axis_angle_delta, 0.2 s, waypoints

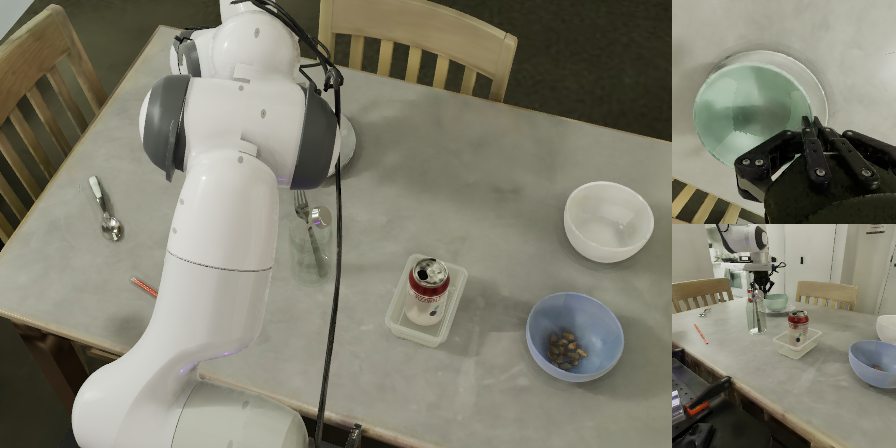R 674 201 75, 1 -4 -100, -50 86 -4, 7. Camera -290 -264 1227, 56 19 -80, 32 -95 0

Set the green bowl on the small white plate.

position: 0.8 -0.2 -0.9; rotation: -0.68 -0.62 -0.39 1.8; gripper: 0.0
